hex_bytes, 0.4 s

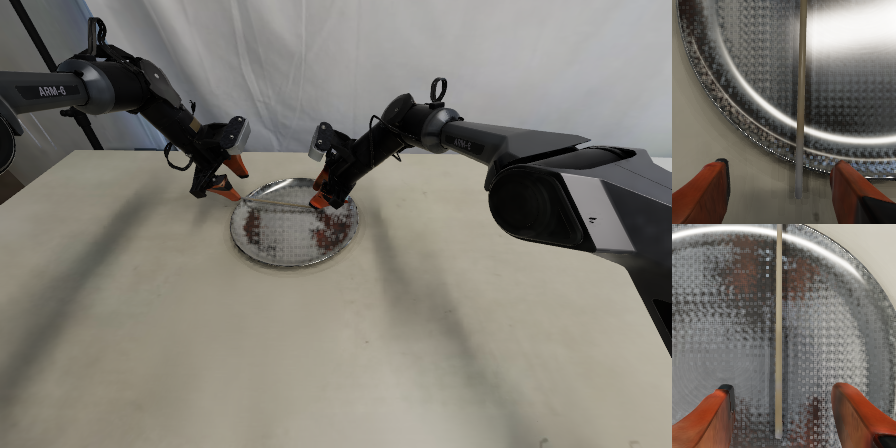R -34 345 437, -66 74 11, 10 -6 99, 54. L -201 338 455, 36 92 18, -11 23 -97, 51. Camera 392, 1 71 71, 100 -1 0

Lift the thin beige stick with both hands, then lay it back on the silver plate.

80E7F885080080080095583C81984E8137E38089BB
